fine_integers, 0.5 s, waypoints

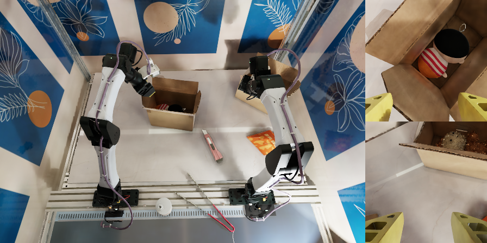R 409 -296 275, 59 -12 -80, -38 -92 -14, 43. L 439 150 255, 25 -40 -88, -86 -51 -1, 59. Camera -169 -5 998, 50 0 -87, -1 -100 -1
40936,-29648,27496,-29010,6428,-9956,4332,43893,14976,25525,24669,-14028,6222,5900

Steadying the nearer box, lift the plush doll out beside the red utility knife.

38454,-23623,28060,-28492,5828,-10263,4844,43987,12760,26295,22255,-17054,7391,6010
